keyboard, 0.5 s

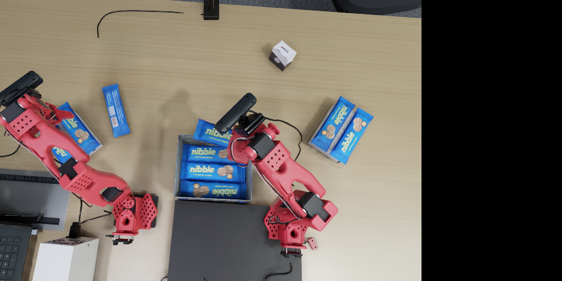R 44 540 138, -20 95 22, -28 16 -95, 35. L -368 573 194, -18 97 18, -89 -8 -44, 48. Camera 700, 0 97 25, 100 0 0

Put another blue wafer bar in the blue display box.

R> a20 s20 q9 x7 L> a24 f14 s18 q8 l1
